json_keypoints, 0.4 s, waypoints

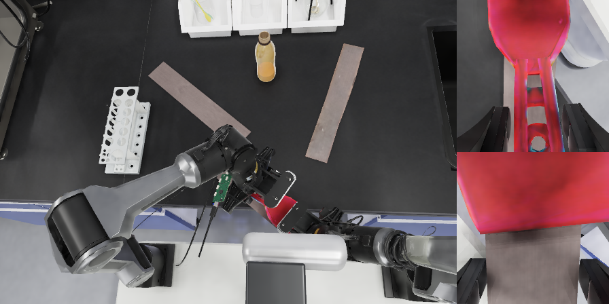R 71 -82 2, 13 19 -97, 80 -60 -1, 64. L 162 42 98, -8 -10 -99, -82 57 1, 35. Camera -20 -9 834, 34 14 -93, 4 -99 -14
{"right": {"points": [54.7, -104.8, 118.6, 36.8, -56.5, 2.3, 104.2, -107.4, 1.4]}, "left": {"points": [171.8, 53.9, 217.3, 139.4, 57.5, 98.5, 184.8, 25.7, 98.1]}}

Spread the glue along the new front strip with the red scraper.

{"right": {"points": [54.7, -104.9, 118.7, 52.9, -68.7, 2.2, 88.1, -95.3, 1.8]}, "left": {"points": [169.1, 55.7, 225.5, 153.6, 49.1, 106.3, 170.0, 37.6, 106.5]}}
